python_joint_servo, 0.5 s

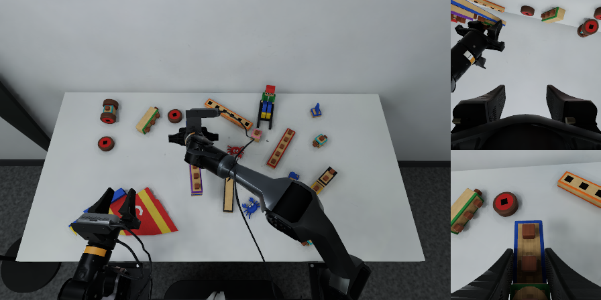R joints 53 133 -110 -39 43 71, 427 114 98, 64 19 -74, 13 -98 -14, 31. L joints -6 3 -4 -13 12 -2, 190 264 211, 98 -14 -16, 10 97 -22, 53. Camera -4 14 884, 42 -1 -91, 1 -100 1
right.servo_j([0.927, 2.315, -1.916, -0.676, 0.752, 1.233])
right.gripper.move(0.031)
left.servo_j([-0.101, 0.054, -0.069, -0.231, 0.208, -0.035])
left.gripper.move(0.053)

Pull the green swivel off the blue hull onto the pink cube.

right.servo_j([0.860, 2.048, -1.752, -0.423, 0.777, 1.212])
right.gripper.move(0.016)
left.servo_j([-0.270, 0.177, -0.139, -0.366, 0.047, -0.159])
